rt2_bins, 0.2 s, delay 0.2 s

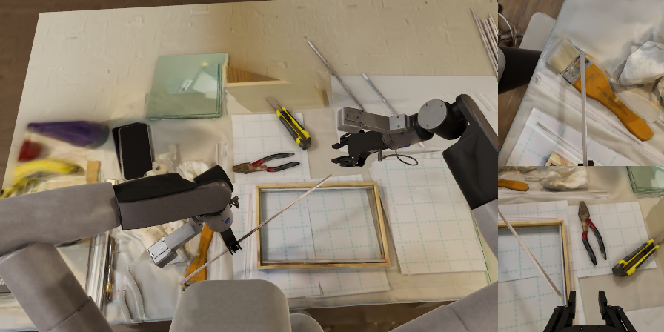R 456 -233 159, 17 59 -79, 98 -16 9, 28. L 273 29 75, -12 -12 -99, 86 49 -16, 5. Camera 8 -13 1038, 44 -1 -90, -5 -100 -1

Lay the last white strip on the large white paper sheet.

0 110 140 129 127 127 144 155 133 130 133 137 112 114 255
